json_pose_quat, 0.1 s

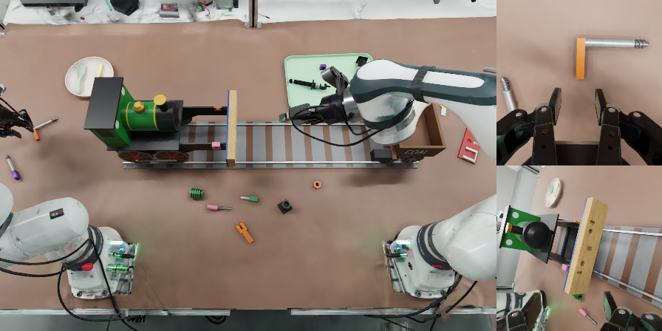R 326 -88 293, 10 79 -60, 27 -61 -75, 71. L 407 853 76, 4 2 -100, 53 -85 0, 40. Camera -92 21 1039, 35 1 -94, 0 -100 -1
{"right": {"position": [0.326, -0.088, 0.293], "rotation": [0.432, -0.890, -0.100, -0.107], "gripper": 0.071}, "left": {"position": [0.407, 0.853, 0.076], "rotation": [0.003, -0.960, -0.278, -0.020], "gripper": 0.040}}

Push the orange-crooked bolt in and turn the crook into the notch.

{"right": {"rotation": [0.431, -0.890, -0.100, -0.107], "gripper": 0.070}, "left": {"position": [0.419, 0.862, 0.042], "rotation": [0.000, -0.966, -0.258, -0.015]}}
